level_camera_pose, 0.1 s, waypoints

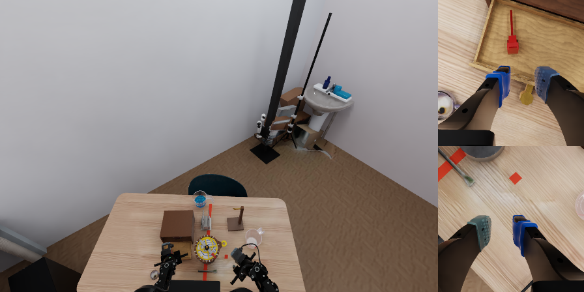R 93 1058 247, -35 87 36, 70 -2 71, 24. L -243 1140 309, -17 85 49, 95 1 31, 26. Camera 1204, 0 71 71, 100 -1 0
R523765312465587536570498571024 L439785327483585549595501531026

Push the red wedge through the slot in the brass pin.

R523765312465587536570499571025 L438786329481584550594500535026
